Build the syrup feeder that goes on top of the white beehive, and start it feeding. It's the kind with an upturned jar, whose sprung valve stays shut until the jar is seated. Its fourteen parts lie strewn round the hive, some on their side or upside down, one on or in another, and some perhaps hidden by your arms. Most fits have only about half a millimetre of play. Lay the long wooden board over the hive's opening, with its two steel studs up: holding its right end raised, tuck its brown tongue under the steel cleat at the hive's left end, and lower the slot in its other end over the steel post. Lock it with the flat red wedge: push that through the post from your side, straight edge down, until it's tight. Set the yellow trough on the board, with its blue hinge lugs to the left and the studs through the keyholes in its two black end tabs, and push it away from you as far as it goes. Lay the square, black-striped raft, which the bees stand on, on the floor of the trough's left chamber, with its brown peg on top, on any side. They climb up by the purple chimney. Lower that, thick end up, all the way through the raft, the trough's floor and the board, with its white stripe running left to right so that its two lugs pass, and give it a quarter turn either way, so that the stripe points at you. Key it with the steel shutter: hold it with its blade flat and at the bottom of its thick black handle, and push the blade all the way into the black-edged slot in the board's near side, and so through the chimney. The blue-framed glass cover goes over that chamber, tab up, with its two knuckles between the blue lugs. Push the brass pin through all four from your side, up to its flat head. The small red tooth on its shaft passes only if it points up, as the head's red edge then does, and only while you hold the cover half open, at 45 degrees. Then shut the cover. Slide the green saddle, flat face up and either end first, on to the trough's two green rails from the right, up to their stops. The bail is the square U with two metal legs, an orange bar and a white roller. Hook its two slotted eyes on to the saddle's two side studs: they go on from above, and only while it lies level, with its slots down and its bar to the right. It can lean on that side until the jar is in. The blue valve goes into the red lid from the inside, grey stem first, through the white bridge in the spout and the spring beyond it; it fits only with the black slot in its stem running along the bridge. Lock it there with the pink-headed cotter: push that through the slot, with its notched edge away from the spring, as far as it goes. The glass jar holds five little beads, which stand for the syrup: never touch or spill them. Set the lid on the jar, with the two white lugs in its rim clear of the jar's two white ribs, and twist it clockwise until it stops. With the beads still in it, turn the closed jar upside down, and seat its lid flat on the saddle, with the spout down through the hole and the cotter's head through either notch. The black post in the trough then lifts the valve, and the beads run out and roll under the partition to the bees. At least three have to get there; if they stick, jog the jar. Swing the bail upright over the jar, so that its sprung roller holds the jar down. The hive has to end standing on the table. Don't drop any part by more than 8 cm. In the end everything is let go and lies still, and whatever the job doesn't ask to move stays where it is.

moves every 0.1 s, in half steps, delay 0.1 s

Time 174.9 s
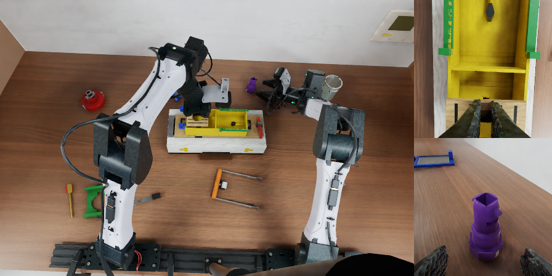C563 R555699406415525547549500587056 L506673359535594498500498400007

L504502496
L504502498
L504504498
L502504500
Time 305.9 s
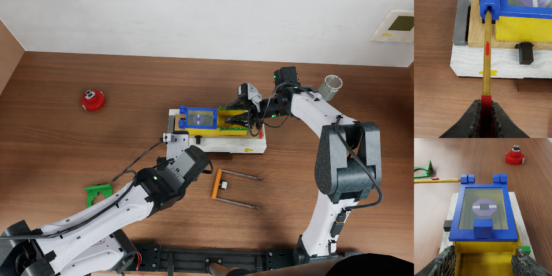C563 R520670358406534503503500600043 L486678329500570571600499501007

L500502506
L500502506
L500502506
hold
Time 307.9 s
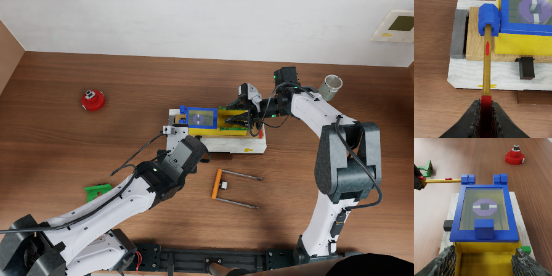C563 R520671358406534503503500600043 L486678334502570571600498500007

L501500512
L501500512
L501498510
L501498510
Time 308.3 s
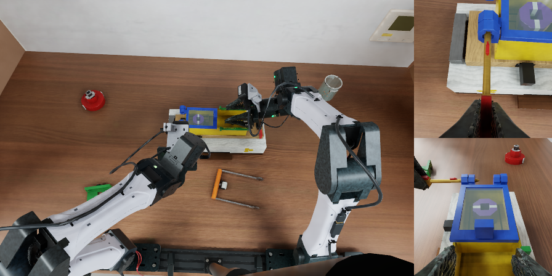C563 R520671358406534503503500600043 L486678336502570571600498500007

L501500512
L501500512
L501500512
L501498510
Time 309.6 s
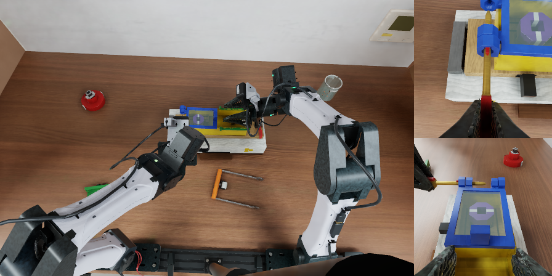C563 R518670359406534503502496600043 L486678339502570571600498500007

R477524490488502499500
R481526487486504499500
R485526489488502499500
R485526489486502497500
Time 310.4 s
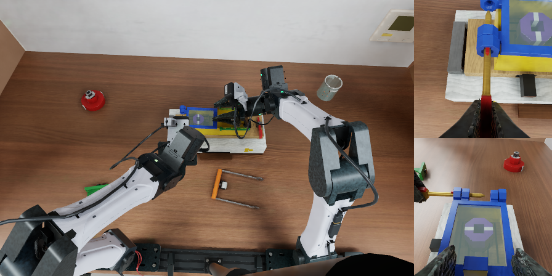C563 R510671359406534503501495600043 L486678339502570571600498500007

R499526490488502497495
R503526490488502497494
R503522490490502499494
R501522492492502499494
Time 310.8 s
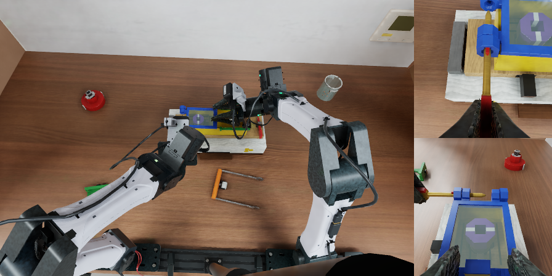C563 R510671359406534503502496600035 L486678339502570571600498500007

R501522492492502499494
R502518494494502498494
R502514496496500498494
R502510498496500500494
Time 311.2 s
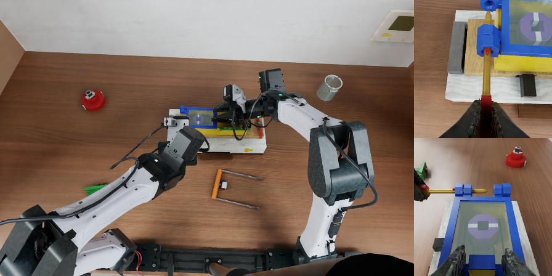C563 R510673358406535503503499600026 L486678339502570571600498500007

R500506498498500500494
R500502498500500500494
R500500500500500500494
R500498500502500500494
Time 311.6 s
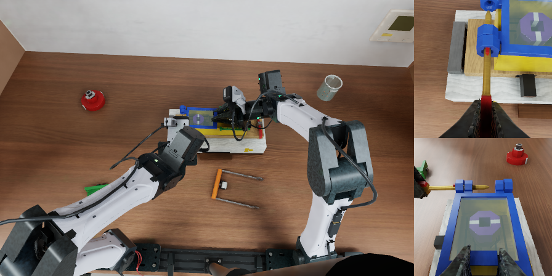C563 R510674358406535503503501600019 L486678339502570571600498500007

R500498500502500500495
R500498500500500500495
R500498500500500500507
hold
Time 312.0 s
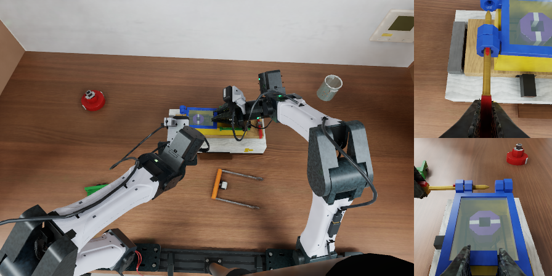C563 R510674358406535503503501600019 L486678339502570571600498500007

hold
hold
R498486504501496492500
R494474506503494484500
R489462511508494477500
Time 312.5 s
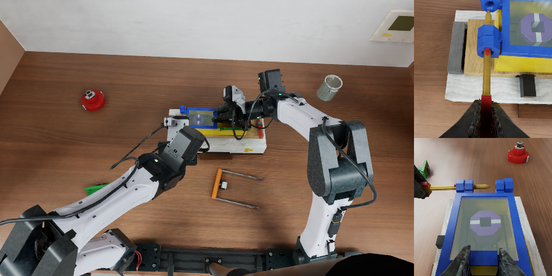C563 R510674358407538502503503600019 L486678339502570571600498500007

R485456509510494477500
R481452509512496477500
R477448510513496479500
R472446506511496479500
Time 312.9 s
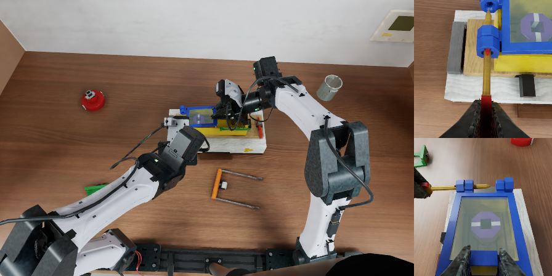C563 R509670358415552500503504600019 L486678339502570571600498499007

R468444506511496479500
R464442507509494481500
R460442507509494483500
R454442505509494485500
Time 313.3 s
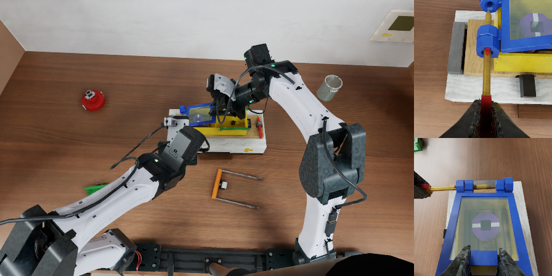C563 R507666358426567500503504600019 L486678339502570571600498500007

R450440504509494485500
R456448503508494495500
R466460502508496503500
R476472502505496510500
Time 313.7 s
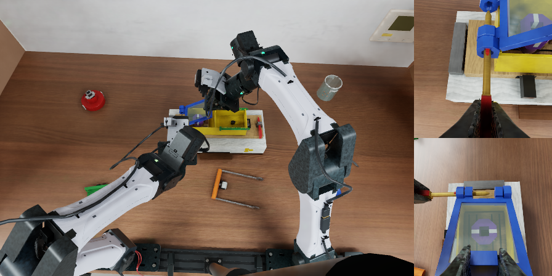C563 R504661359435576500502501600019 L486678339501570571600498500007

R480476501503498510500
R480476501503496510500
R480476501503496510500
R482476501503496510500
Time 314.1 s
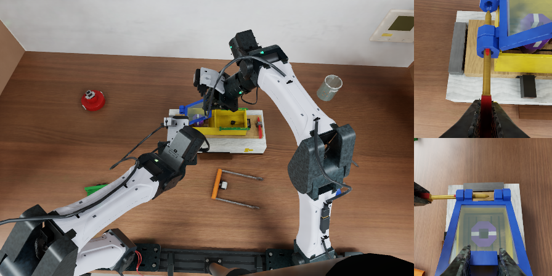C563 R503661359435576500502501600019 L486678339501570571600498500007

R486480499503498508500
R490484499501498508500
R492486499500498506500
R494488498
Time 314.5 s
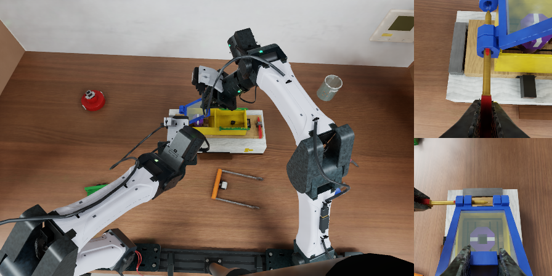C563 R502659359433575501501500600019 L486678339501570571600498500007

R496490498
R498492498
R498492498
R500494498
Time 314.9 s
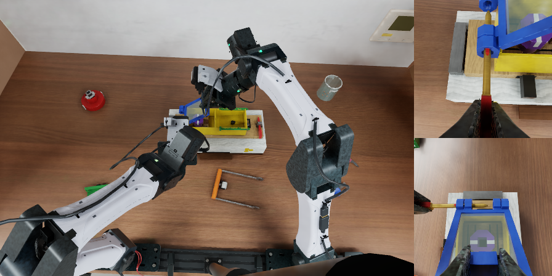C563 R501659359432574500501500600019 L486678339501570571600498500007

R500496498
hold
hold
hold
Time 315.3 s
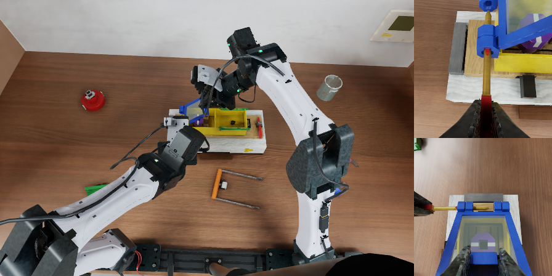C563 R500658359431573500500500600019 L486678339501570571600498500007

hold
L498500502
L498500504
L500500506
L501500508
L501500510
L501500512
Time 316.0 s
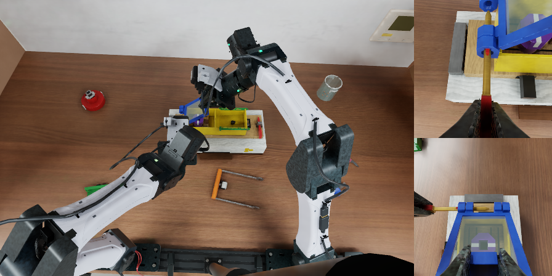C563 R500658359431573500500500600019 L486678339501570571600498500007

L501500514
L501500514
L501500514
L501500514
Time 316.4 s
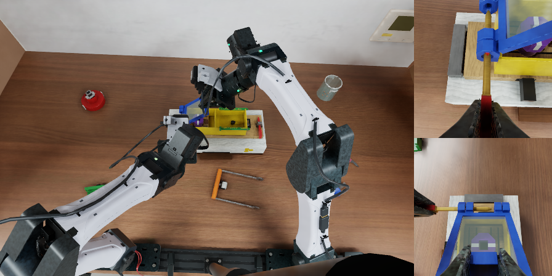C563 R500658359431573500500500600019 L486678340502570571600497500007

L501500514
L501500514500502500494
L501500512
L503500510
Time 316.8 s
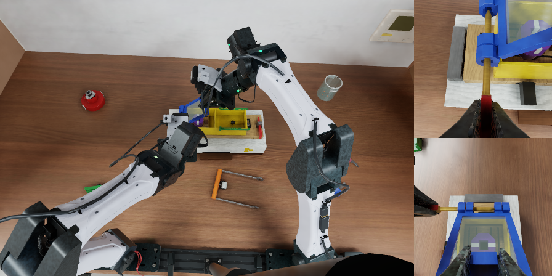C563 R500658359431573500500500600019 L486678342502570571600497500007

L503500508
L503500508
L503500508
L501500508
L500500506
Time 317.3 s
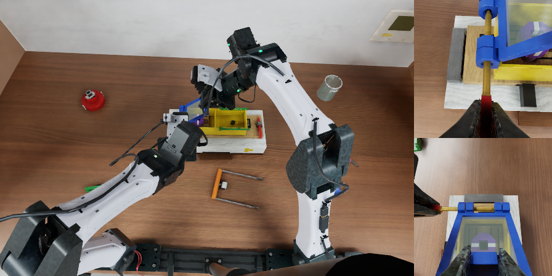C563 R500658359431573500500500600019 L486678342503570571600497500007

hold
hold
L500500504
L501500508
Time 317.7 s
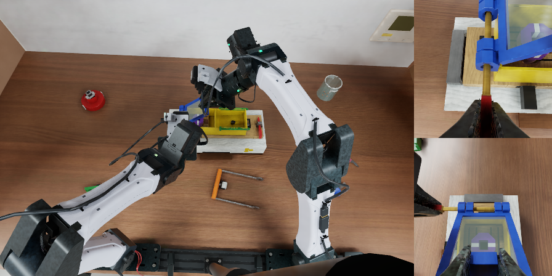C563 R500658359431573500500500600019 L486678343502570571600498499007

L501500510
L501500510
L501500512
L499498512
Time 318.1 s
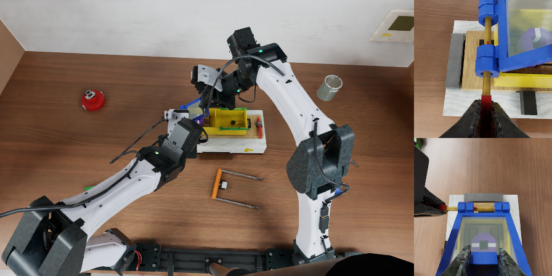C563 R501658359432573500500500600019 L486678344502570571600498499007

L499498512
L499498510
L501498510
L501498512
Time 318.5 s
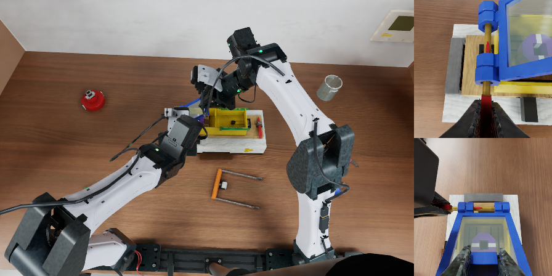C563 R501658359432573500500500600019 L486678346502570571600498499007

L499498512
L499496508
L501496508502498500494
L501494510
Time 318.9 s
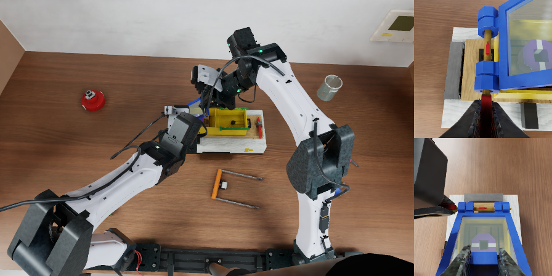C563 R501658359432573500500500600019 L486678348502571571600497499007

L501496508
L500496504
L500496502
L500496502
L500496502
L500496502
L500496502
L500496502
L500496502
L500496502
L500496502
L500496502
hold
L500498500
L500498500
L500498498500500500517
L500500498500500500517
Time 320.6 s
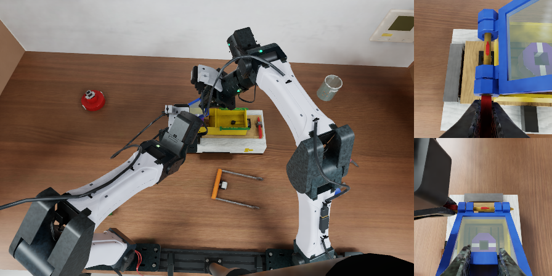C563 R501658359432573500500500600019 L486678348502570571600497500008

L500500498500500500512
L495510492
L495510492
L495508492
R510506503500500506500 L495504486
R520510505501500512500 L497498480
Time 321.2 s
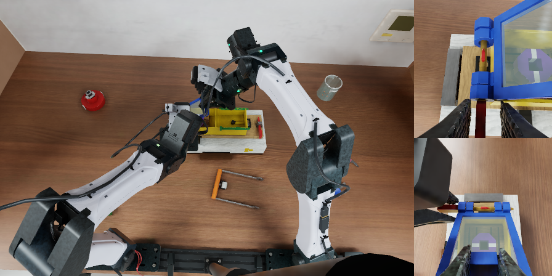C563 R501658359432573500500500600019 L487676349503569572600496499022

R522518502499500520500 L494490476
R528524504500500522500 L498482474
R528528502498500522500 L497470464
R528532502498500522500 L497458454
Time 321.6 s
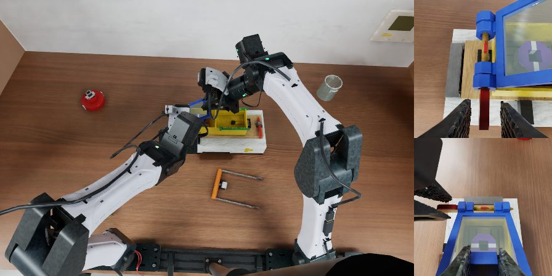C563 R503660359424564501500499600019 L486675346502571570600498499022

R528538502497500520500 L498462468
R530542502497500520500 L499472488506496496500
R528546502497500518500 L498488496
R528550502495502516500 L498496494
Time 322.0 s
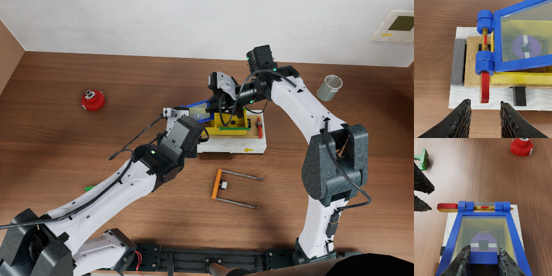C563 R505662359415553500499498600019 L486671342503570571600498498022

R522542502495502508500 L498496494
R520544503494502506500 L498498494
R518546505496504506500 L500496496
R518548505494504506500
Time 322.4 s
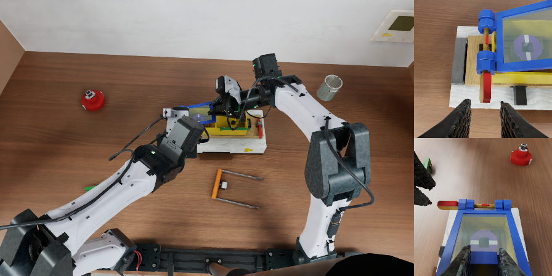C563 R507666358409543499498498600019 L486671341502570571600498499022

R516544505492504501500
R516546505492504501500
R517550507492504503500
R516554505490504505500
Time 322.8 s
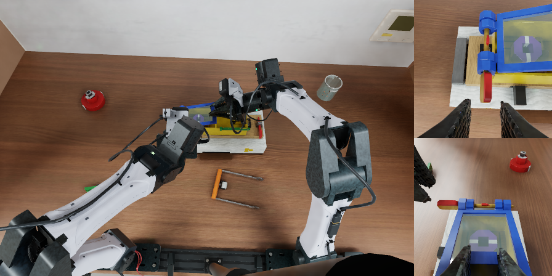C563 R508667358407537499498496600019 L486670341502570571600497500022

R517556507490504505500
R515554507490504501500
R515552507490504497500
R513550507490504497500
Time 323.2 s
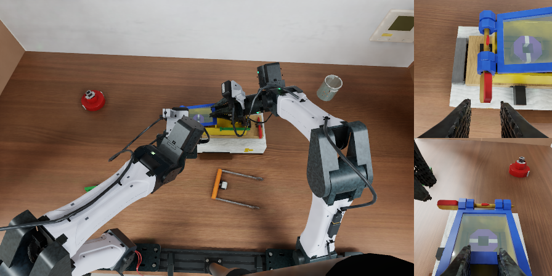C563 R508668358406533500498496600019 L486670341502570571600497500022

R513550507490504497500
R513550507490504495500
R513548507490504495500
R513546507492506495500
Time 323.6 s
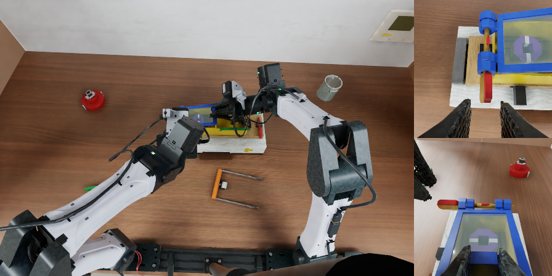C563 R508668358405532499498496600019 L486670341502570571600497500022

R508540505493506492500
R506532504493504492500
R502520504495504492500
R500510504500502494500
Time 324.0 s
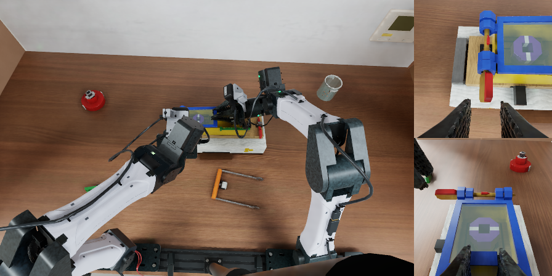C563 R510673359405532499499500600019 L486670341502570571600497500022

R500504504
hold
hold
hold
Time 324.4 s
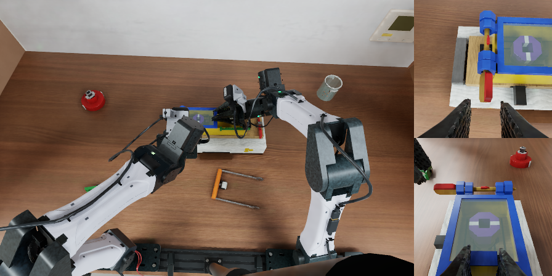C563 R510674359406533499499500600019 L486670341502570571600497500022

hold
R498498502
R498498504
hold
R498498504
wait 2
R498498502500500500522
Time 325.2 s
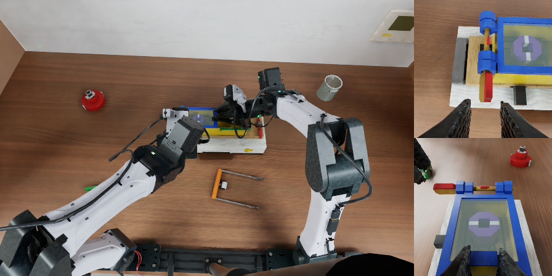C563 R510674359406534499499500600019 L486670341502570571600497500022

R498498502500500500521
R498496496498500502511
R497496492
R499496492
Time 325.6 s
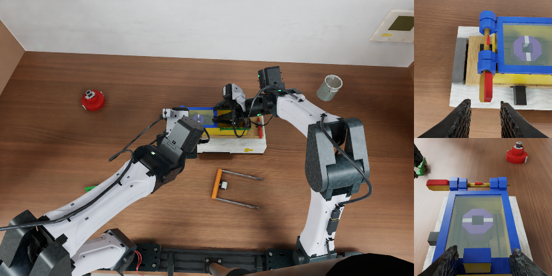C563 R510674360407536501501499600039 L486670341502570571600497500022

R499496492
R503494492 L473510490490498499514
R509492491 L446520478482496499514
R511490491500496504500 L436524473478496498507
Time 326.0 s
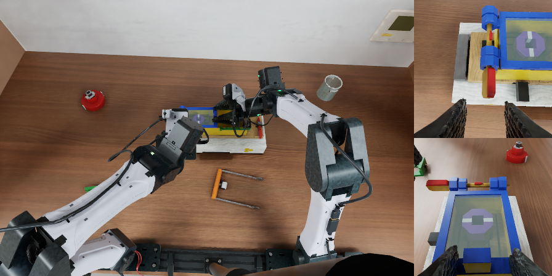C563 R510674360407536501501500600039 L484671340501572569600498500032

R518488493 L431532467474498498514
R520484499504498504500 L429546459470500498514
R520480503508498503500 L433552457468502498507
R531476506508498503500 L435552455468504498514
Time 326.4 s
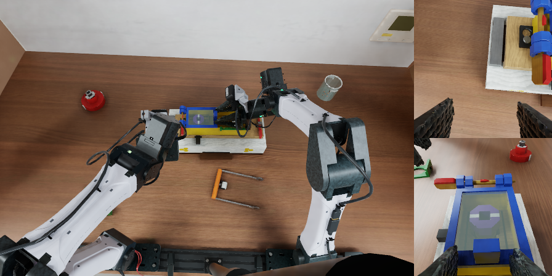C563 R512675358407536499501503600039 L472672336498579561600497507049

R541470507510498503500 L434554453468504496514
R541462513516498505500 L437552454468506496506
R525460514521496507500 L438550452468506496500
R511464513519496507500 L438550452468508496500
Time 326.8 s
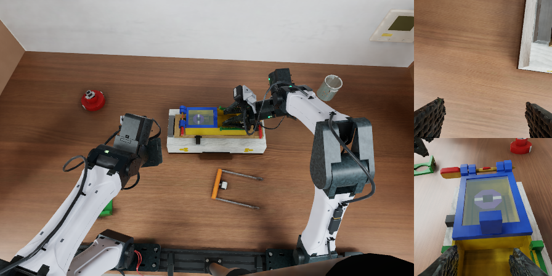C563 R518675357407538499502508600039 L460676331497587550599497510062

R501468510515496507500 L442550452468508494500
R499470508513496507500 L442548452468508494514
R499470508511498507500 L440550452468508494514
R499470508509498507500 L443550456468508494507
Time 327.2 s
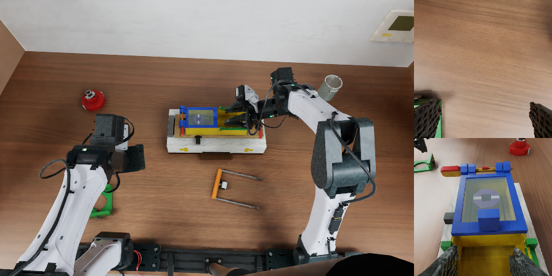C563 R519674358407538499501504600039 L446681323496594535599499514072

R500474506509498507500 L443548456468508494514
R500476506507498508500 L441544456467506492514
R500484502504498506500 L441538460471506492507
R498490500 L442532468475506494500
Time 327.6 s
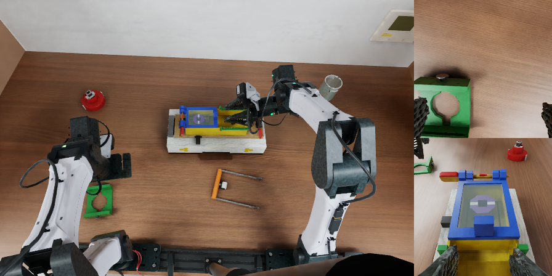C563 R519672359407536500500501600039 L436686317497598519599500517089

R498494498 L446524476480508495500
L452520479482508495500
L461518481484506495500
L469514486488506497500
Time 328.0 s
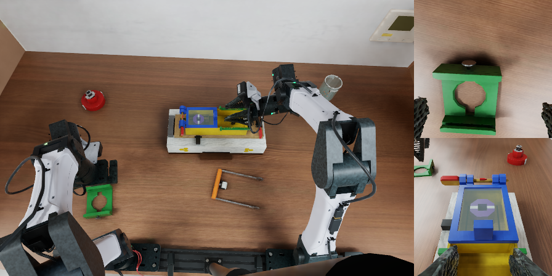C563 R519671359406534500500500600039 L426691311499600505599500517089

L479520491492504499500
L486524495494504498500
L488526497
L492530495
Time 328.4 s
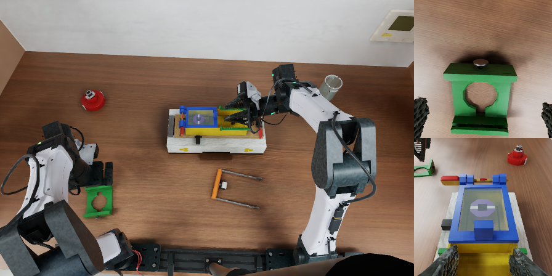C563 R519671359406534500500500600039 L423692310499600502599500515089

L495532490494500496500
L497534486494500496500
L499538482492498495500
L502536478490500495500
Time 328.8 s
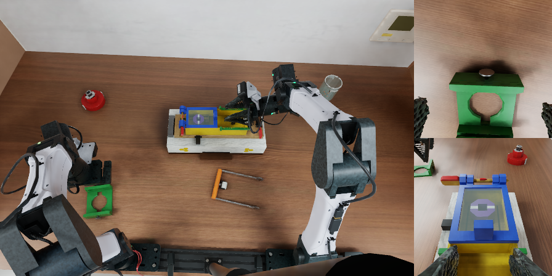C563 R519671359406534500500500600039 L421694312498600504599501515089

L504532478490500495500
L506526477492500495500
L507524479492500495500
L507524479492498495500
L507524479492498495500
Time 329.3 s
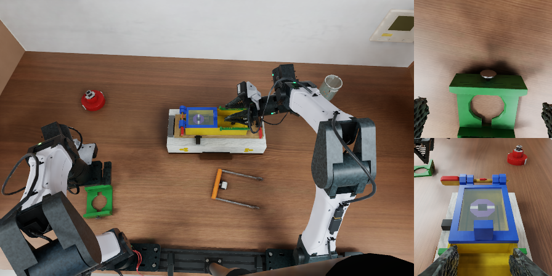C563 R519671359406534500500500600039 L421695311499600503599501515089

L505520484494500496500
L503512492
L500504496
L500502498
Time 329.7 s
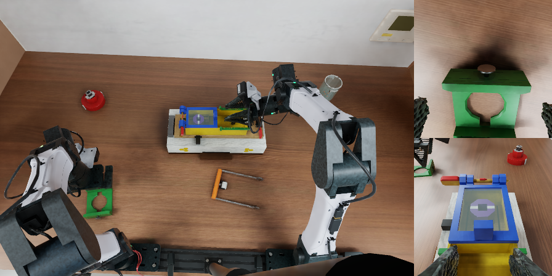C563 R519671359406534500500500600039 L422698309500600500599500515089

hold
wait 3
L502506502
L502512502
L502516502500498498500
